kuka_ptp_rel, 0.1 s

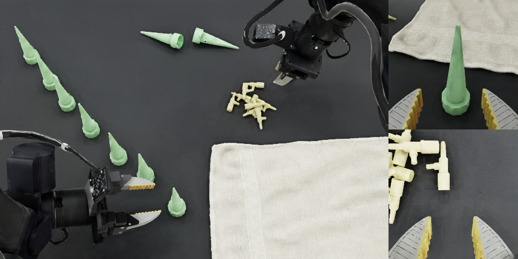R joints 6 136 107 -56 -18 -72, 469 -173 44, 6 31 -95, 97 -23 -1, 28. L joints -6 106 13 48 64 42, 217 76 62, 17 -93 -32, -98 -19 1, 43. Camera -15 1 716, 48 0 -88, -4 -100 -2

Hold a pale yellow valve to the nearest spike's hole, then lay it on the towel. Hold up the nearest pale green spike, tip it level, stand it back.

R: PTP_REL {A1 0.02, A2 0.01, A3 0.03, A4 -0.08, A5 -0.02, A6 0.01}
R: GRIP(27.5)
L: GRIP(42.4)
